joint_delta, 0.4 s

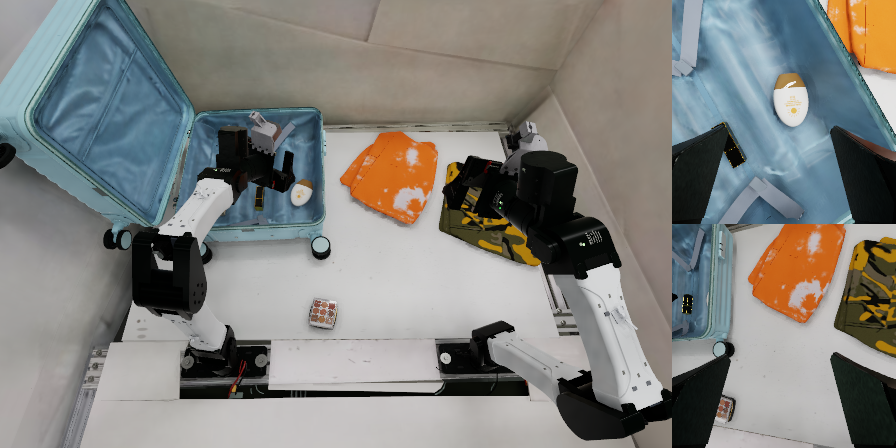R joints 17 54 78 -52 4 22, 254 -229 349, 86 19 -46, 5 -95 -30, 95. L joints -9 95 72 -13 19 9, 451 192 176, 71 -43 -56, -49 -87 6, 95. Camera -169 32 941, 51 0 -86, -1 -100 -1

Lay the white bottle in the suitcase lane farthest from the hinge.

R500500500500500500501 L498497500521507501501
